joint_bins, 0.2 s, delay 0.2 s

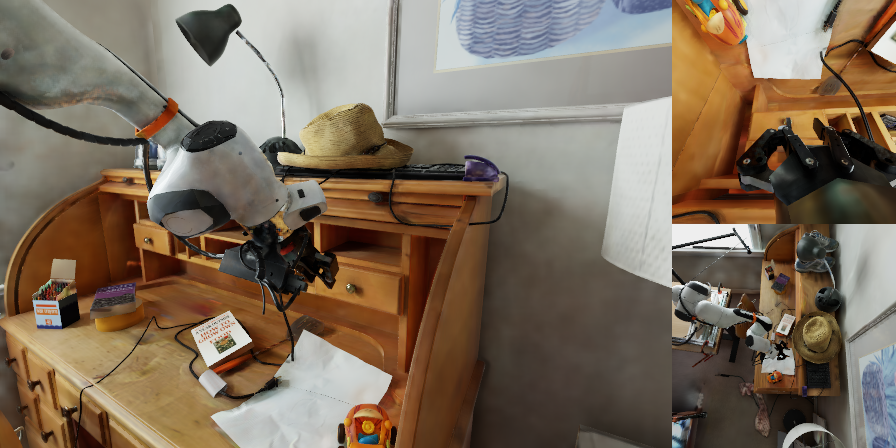R joints -57 28 39 -114 28 174 -58, 694 -266 233, 66 4 -75, -4 100 2, 44. Camera 238 -663 464, 77 61 -20, 62 -79 0

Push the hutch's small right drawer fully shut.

120 124 134 125 134 123 121 205
